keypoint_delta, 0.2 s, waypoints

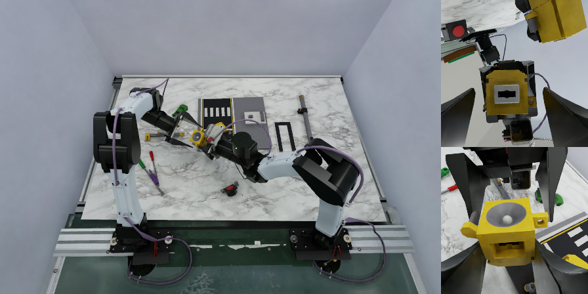R -66 720 434, -85 10 51, 47 -28 84, 45. L -93 708 446, 82 55 -17, 41 -34 85, 76. Camera 840, 0 87 49, 100 0 0

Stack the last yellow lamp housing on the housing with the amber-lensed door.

R500498500522487540481512465 L500500500484514466516486534
